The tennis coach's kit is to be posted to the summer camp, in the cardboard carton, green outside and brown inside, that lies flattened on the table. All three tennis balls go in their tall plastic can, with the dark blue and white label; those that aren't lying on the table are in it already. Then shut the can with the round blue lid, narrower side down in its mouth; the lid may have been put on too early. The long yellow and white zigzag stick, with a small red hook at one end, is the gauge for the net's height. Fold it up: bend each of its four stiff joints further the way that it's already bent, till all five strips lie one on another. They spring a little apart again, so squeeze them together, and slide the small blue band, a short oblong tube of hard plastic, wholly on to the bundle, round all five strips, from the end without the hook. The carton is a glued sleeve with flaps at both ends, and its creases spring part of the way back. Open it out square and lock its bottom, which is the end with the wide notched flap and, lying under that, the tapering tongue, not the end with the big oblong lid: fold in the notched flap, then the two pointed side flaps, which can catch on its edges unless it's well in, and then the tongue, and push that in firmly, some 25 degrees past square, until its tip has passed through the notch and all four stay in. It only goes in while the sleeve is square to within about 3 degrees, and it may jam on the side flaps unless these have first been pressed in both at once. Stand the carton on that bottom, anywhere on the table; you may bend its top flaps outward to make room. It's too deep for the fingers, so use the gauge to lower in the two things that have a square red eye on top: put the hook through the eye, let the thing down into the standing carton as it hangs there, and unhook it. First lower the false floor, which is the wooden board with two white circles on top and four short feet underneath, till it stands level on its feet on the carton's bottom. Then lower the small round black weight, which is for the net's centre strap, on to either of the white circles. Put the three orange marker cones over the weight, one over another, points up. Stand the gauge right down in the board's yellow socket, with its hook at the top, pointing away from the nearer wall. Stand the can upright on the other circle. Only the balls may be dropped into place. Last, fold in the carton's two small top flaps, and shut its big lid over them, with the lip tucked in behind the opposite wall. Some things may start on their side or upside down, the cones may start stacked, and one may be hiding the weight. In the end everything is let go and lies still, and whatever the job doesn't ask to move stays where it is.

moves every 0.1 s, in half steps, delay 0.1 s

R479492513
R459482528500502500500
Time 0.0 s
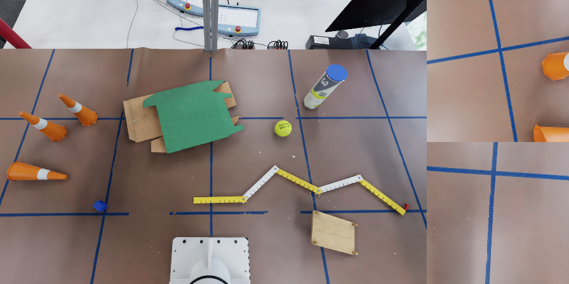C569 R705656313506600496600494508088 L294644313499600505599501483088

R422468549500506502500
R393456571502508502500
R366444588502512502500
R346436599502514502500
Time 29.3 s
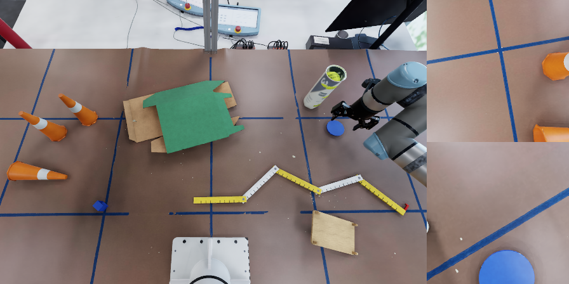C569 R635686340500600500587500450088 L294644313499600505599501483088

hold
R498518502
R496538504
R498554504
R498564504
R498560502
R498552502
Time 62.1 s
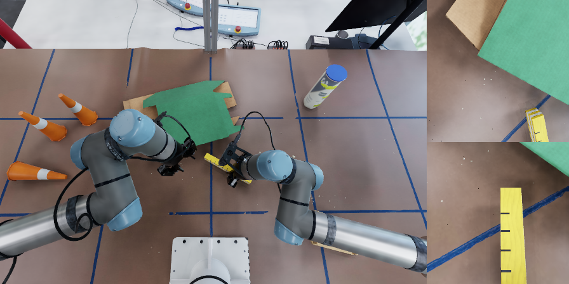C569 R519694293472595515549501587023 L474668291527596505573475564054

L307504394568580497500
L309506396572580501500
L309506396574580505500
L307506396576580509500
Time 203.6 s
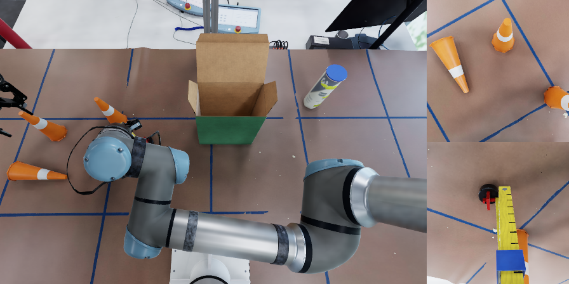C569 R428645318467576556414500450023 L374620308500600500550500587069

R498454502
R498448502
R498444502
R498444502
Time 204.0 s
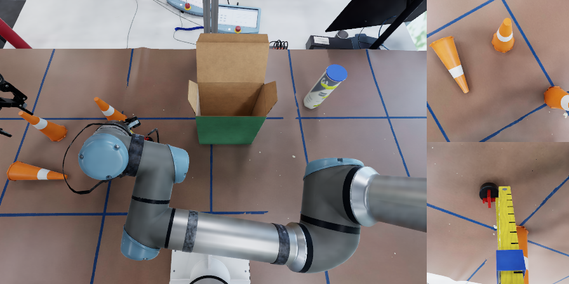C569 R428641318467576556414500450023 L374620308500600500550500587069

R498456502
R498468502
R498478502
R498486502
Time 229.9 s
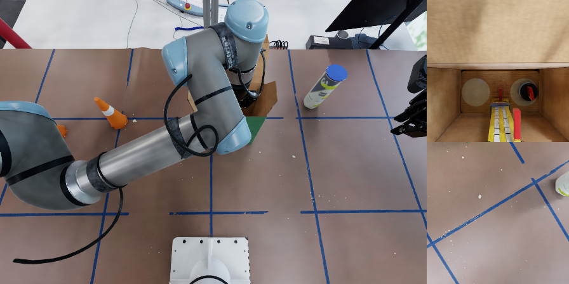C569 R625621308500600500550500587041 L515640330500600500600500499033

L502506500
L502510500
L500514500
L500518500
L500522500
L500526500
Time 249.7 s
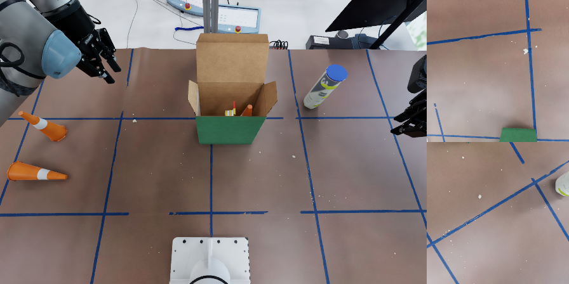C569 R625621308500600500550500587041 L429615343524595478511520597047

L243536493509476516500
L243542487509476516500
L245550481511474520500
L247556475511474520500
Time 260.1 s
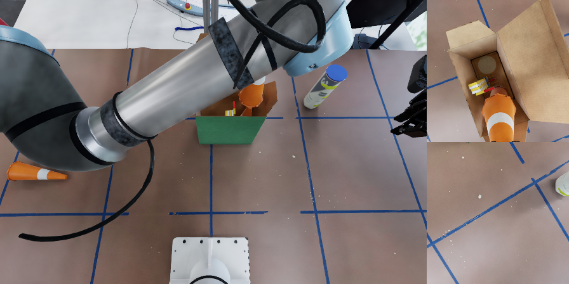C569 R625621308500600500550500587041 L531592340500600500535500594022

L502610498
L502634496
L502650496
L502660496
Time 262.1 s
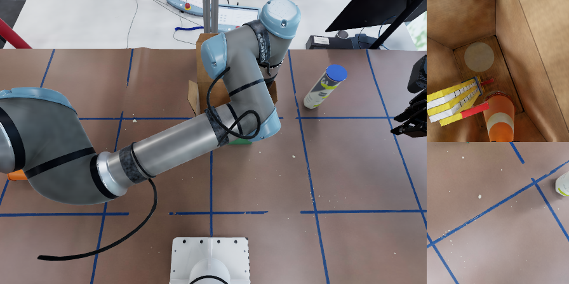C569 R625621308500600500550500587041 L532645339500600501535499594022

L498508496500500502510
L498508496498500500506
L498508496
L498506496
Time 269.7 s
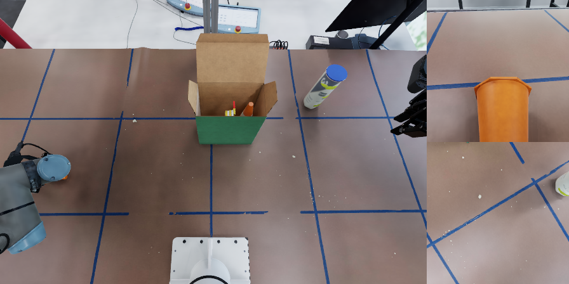C569 R625621308500600500550500587041 L330693290426567508510500599072

L498500502500500500460
L498500502500500500460
L500500502500500500460
L500500502500500500460
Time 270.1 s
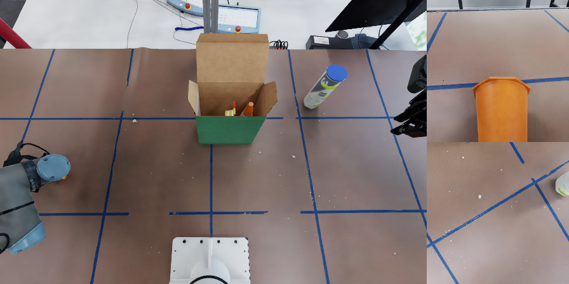C569 R625621308500600500550500587041 L329693290426567508510500599051

L500474500
L500450500
L504414500494502498490
L506388502488502499490
L534374505457512488490
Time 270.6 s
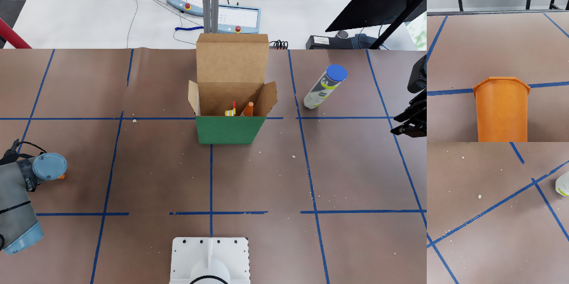C569 R625621308500600500550500587041 L329688290426567508511500599051

L560368507431520479490
L591384512407530468490
L617402515390538457490
L629424518386544445490
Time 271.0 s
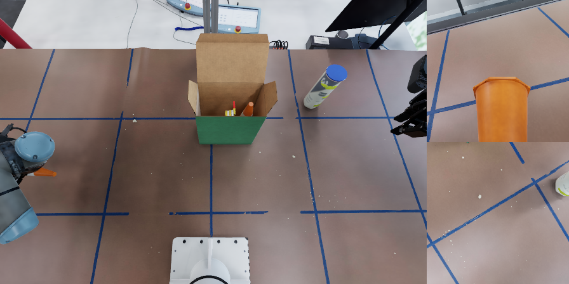C569 R625621308500600500550500587041 L335674291431572495518524595051

L637438520385546435490
L639452520389548427490
L639460522392548419490
L641468522400550410490
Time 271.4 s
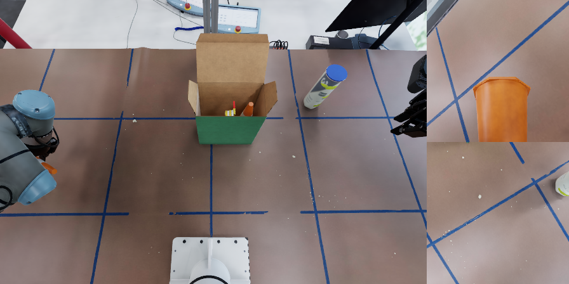C569 R625621308500600500550500587041 L350666292446578469544558568051

L643474524404548402490
L647482524413548396490
L649488526419546389490
L651508528431542387490
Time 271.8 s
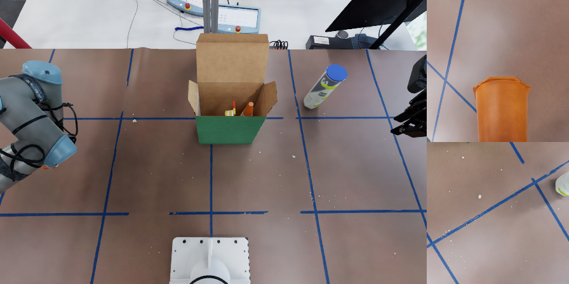C569 R625621308500600500550500587041 L367663294468576444577555531051

L651526528437538385490
L621550523452530400490
L591568518464522417490
L559574514478514445490
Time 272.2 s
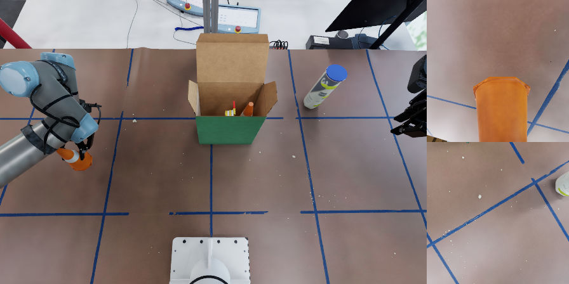C569 R625621308500600500550500587041 L385667297493567426599515504050

L534576507489508466490
L518574503493504482490
L510572502498502490490
L506554500
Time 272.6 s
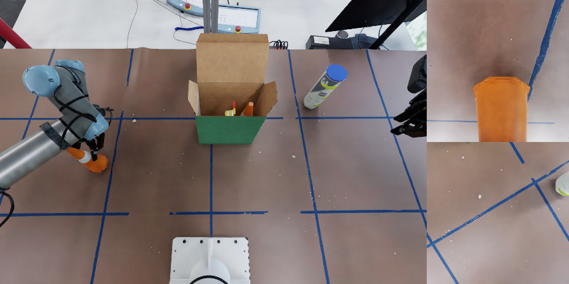C569 R625621308500600500550500587041 L389675298499563423600501500050

L504536500
L504520500
L504508500
L502504500500500500525
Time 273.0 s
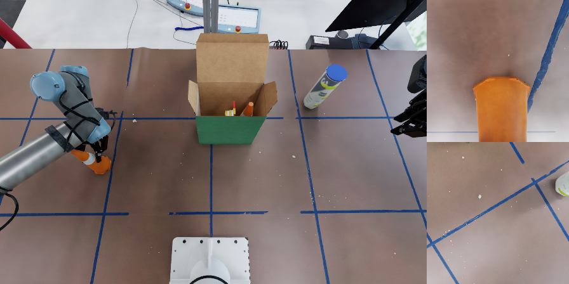C569 R625621308500600500550500587041 L389681298500563422600500500050

L502502500500500500525
L502502500500500500525
L504502500500500500525
L502500500500500500522
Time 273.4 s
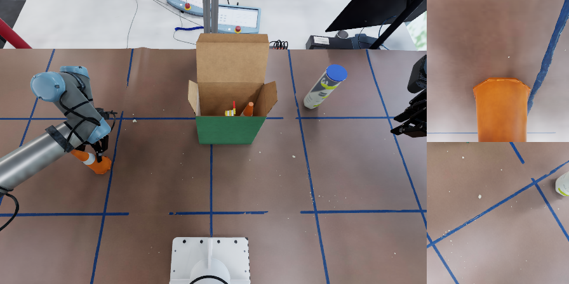C569 R625621308500600500550500587041 L389681298500563422600500500062

L502498500500500500505
hold
hold
hold
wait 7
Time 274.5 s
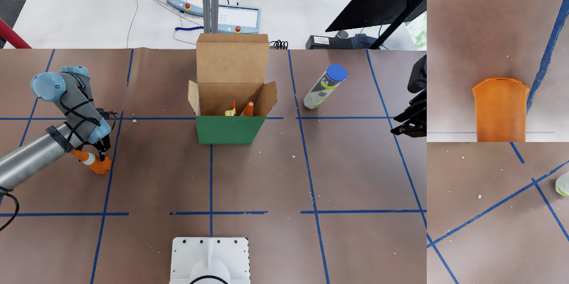C569 R625621308500600500550500587041 L390681298500563422600500500075

hold
L499486520
L500470538
L499450564
L496434584
L498412584518494501500
L497396580536488502500
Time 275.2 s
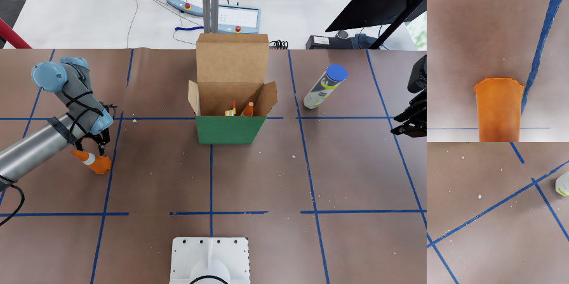C569 R625621308500600500550500587041 L390676305500563423600499500075

L498386552554484504500
L499380528566480505500
L498378496578476507471
L499376474586474508471
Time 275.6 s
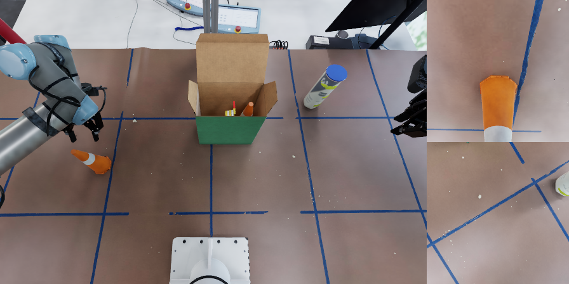C569 R625621308500600500550500587041 L390663312503577436600501505075

L500372452595472512471
L501366438601470514490
L503402432593472514485
L505440432583474512500
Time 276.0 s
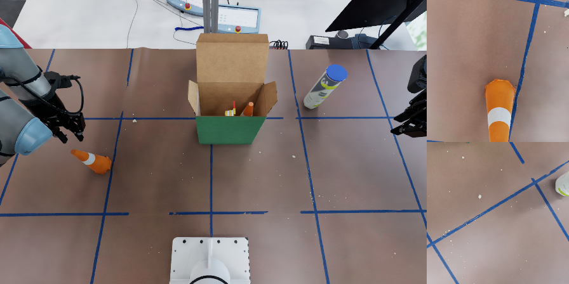C569 R625621308500600500550500587041 L389648306502597475599503517046

L506484450558480508500
L507518468538486502500
L505524482520492501500
L504522490510496500500
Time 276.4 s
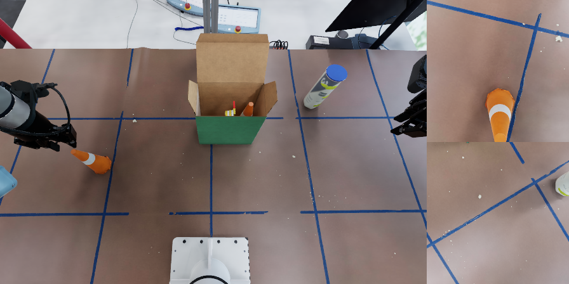C569 R625621308500600500550500587041 L389645301499600497597501524047

L500514494
L500508498
L498504498
hold
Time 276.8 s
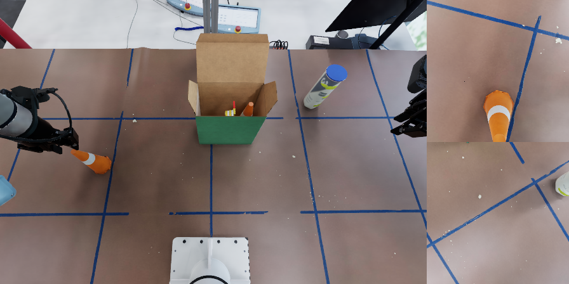C569 R625621308500600500550500587041 L390647300500600500597500525047

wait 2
L496518498
L494534498
L494548498
L494558500
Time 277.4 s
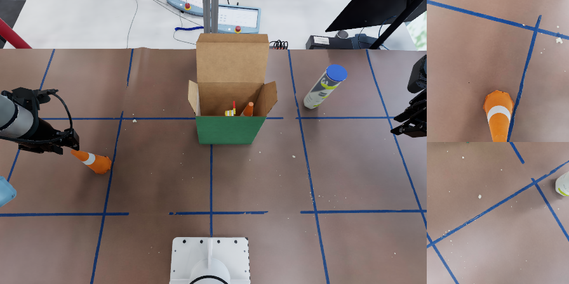C569 R625621308500600500550500587041 L390649300500600500597500525047

L496554500
L498548500
L498534500
L498522500
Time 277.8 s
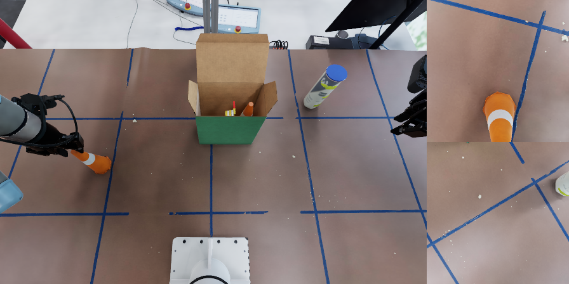C569 R625621308500600500550500587041 L389655300500600500597500525047

L498514500
L498508500
L498506500500500500460
L498504500500500500460
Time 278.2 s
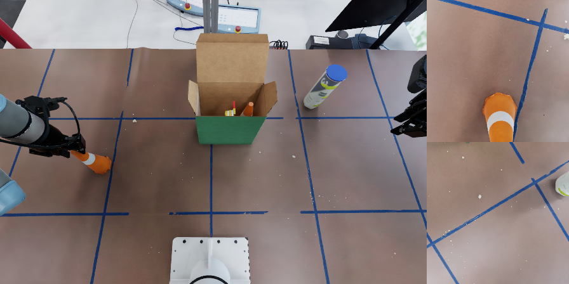C569 R625621308500600500550500587041 L389657300500600500597500525047

L498502500500500500460
hold
L500500500500500500468
L500500500500500500478
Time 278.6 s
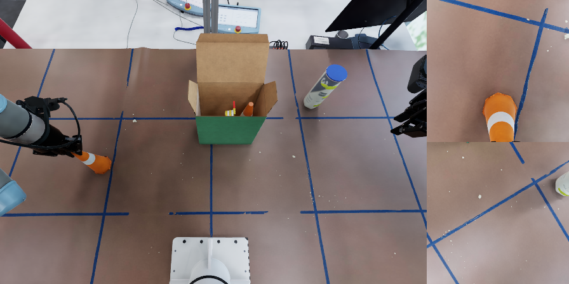C569 R625621308500600500550500587041 L389658300500600500597500525022

L500500500500500500478
L500500500500498500478
L500472500
L500444500
L522402499500510500490
L548368502500520500490
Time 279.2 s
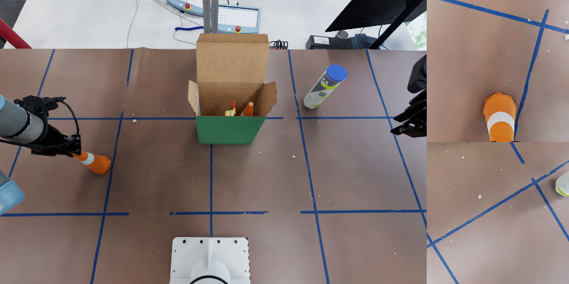C569 R625621308500600500550500587041 L389656300500600500597500526022

L594358502500534500490
L634356502500544500490
L670368501500554500490
L694382500500560500490
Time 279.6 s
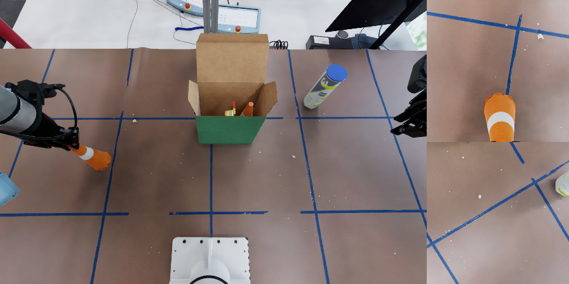C569 R625621308500600500550500587041 L401638300499600500599501512022

L710396499500568500490
L718406499500572500490
L722410498500576500490
L724414498500578500490
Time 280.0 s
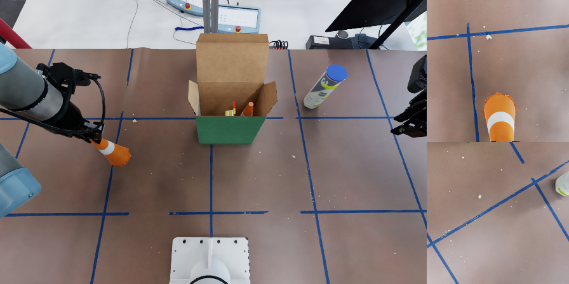C569 R625621308500600500550500587041 L426626301499600500599501483022

L726416498500582500490
L726418498500582500490
L728418500500584500490
L728418500500584500490
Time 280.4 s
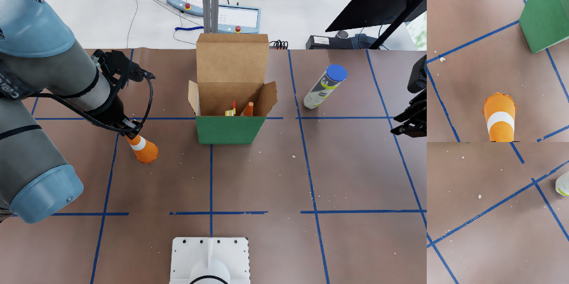C569 R625621308500600500550500587041 L450618301499600500589501455022

L728418500500584500490
L728418500500582500490
L728418500500580500490
L728418500500578500490
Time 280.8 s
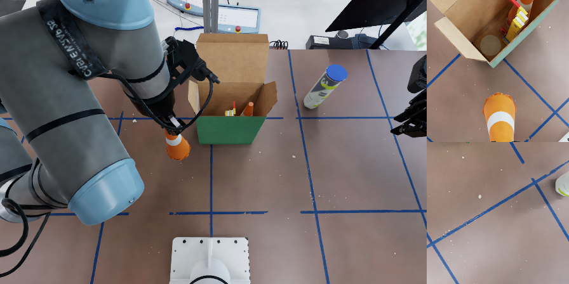C569 R625621308500600500550500587041 L478608302499600500569501427022

L726418504500576500490
L727418510500572500490
L720422533498568500490
L714426553500562500490
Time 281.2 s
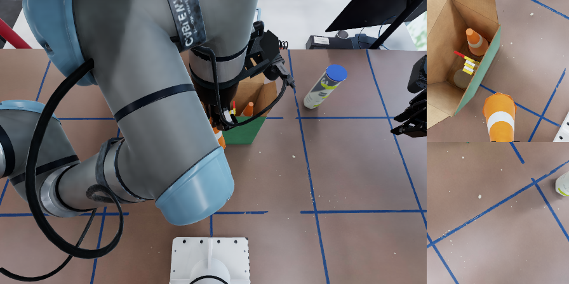C569 R625621308500600500550500587041 L505599303499600500543501410022

L672446583500550500490
L629462607500540500490
L581480621500526500490
L546490630500516500490
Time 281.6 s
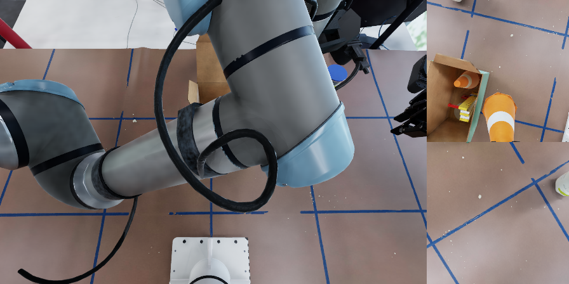C569 R625621308500600500550500587041 L527593311499600500521500402022

L524498633500508498490
L512504634
L505504624
L503504614
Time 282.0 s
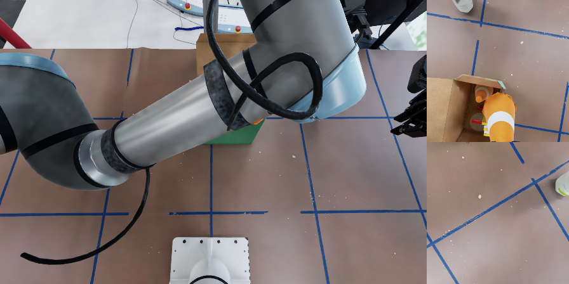C569 R625621308500600500550500587041 L531593327499600500517500401022

L502502584
L500498556
L499496532
L501494516
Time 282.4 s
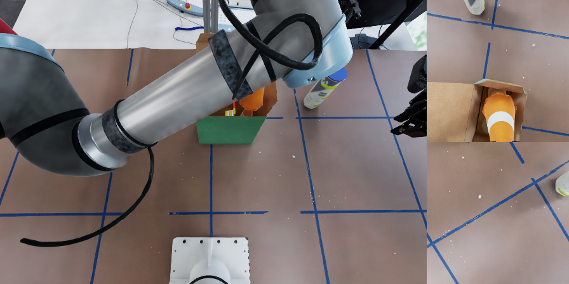C569 R625621308500600500550500587041 L531594338500600500517500401022

L500494508
L500494504
L500494502
L500494502
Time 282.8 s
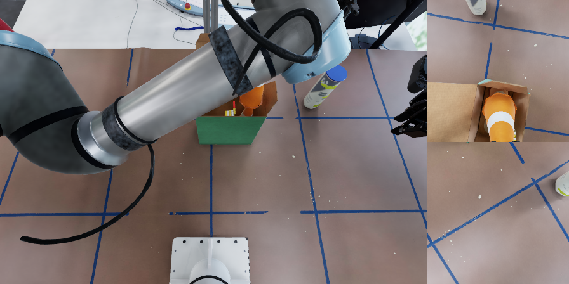C569 R625621308500600500550500587041 L531594339500600500517500401022

L500494500
L502496500
hold
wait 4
R495500528500506500540 L496512500
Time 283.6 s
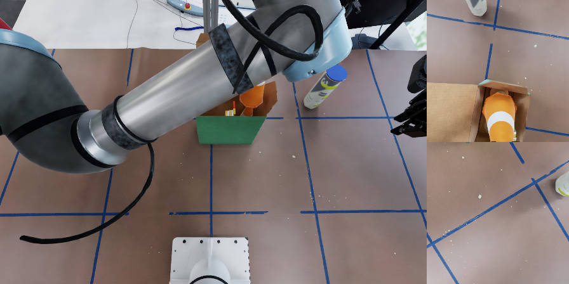C569 R625621308500600500550500587041 L531594339500600500516500401022

R490502556500512500540 L492524502500500498490
R481504607500528500540 L492556500
R474506645500542500540 L492586500
R468508684500558500533 L496616496
